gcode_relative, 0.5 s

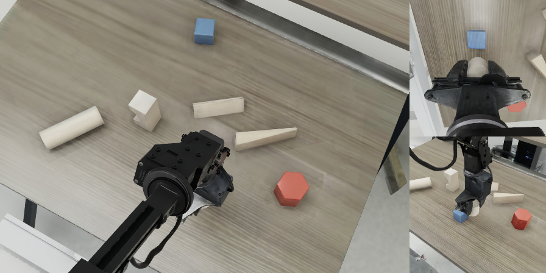R 222 4 70, 2 0 -100, 100 -2 2, 29. Camera 52 -99 761, 32 19 -93, 50 -87 0

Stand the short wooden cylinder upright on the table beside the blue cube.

G91 G1 X0.3 Y-0.5 Z-22.6 A0.2 B0.9 C-0.3 S0.0
